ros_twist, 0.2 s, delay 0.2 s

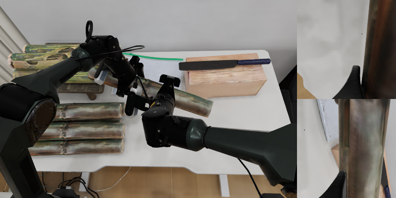R 314 -10 300, 72 -11 -69, 65 -23 72, 91. L 390 92 232, 6 -30 -95, 93 -33 17, 67. Camera 0 1 855, 47 7 -88, 3 -100 -6

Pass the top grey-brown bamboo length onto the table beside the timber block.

right_twist: {linear: {x: 0.000, y: 0.000, z: 0.000}, angular: {x: 0.00, y: 0.00, z: 0.00}}
right_gripper: {position: 0.092}
left_twist: {linear: {x: 0.001, y: 0.010, z: 0.000}, angular: {x: 0.01, y: 0.02, z: 0.02}}
left_gripper: {position: 0.045}
